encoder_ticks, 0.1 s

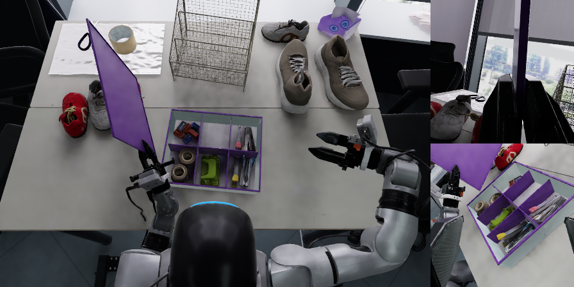R joints -49 -91 25 30 76 45 83, 286 -240 230, 42 87 -27, 69 -49 -53, 77. L joints -6 5 -11 -8 5 -29 39, 303 188 168, 80 39 46, 34 -92 18, 4. Camera -2 7 851, 41 -1 -91, 1 -100 1
1493,1010,2328,2384,2910,2562,2997,77,1980,2109,1926,1958,2102,1722,2490,4

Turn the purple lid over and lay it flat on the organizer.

1493,1010,2328,2384,2910,2562,2997,78,2034,2102,1901,1903,2234,1798,2511,0
